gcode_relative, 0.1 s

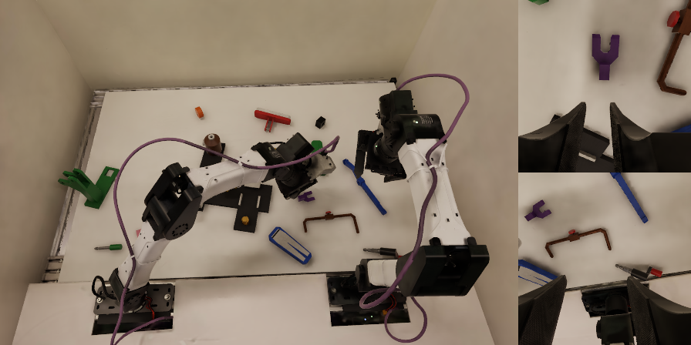R 238 -315 222, 33 -6 -94, -20 -98 -1, 63. L 280 -136 62, 15 -47 -87, -95 -30 0, 25. Camera -169 -24 945, 51 -1 -86, -4 -100 -1

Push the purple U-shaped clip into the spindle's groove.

T1 G91 G1 X0.0 Y0.0 Z0.0 A0.0 B0.0 C0.0 S63.4
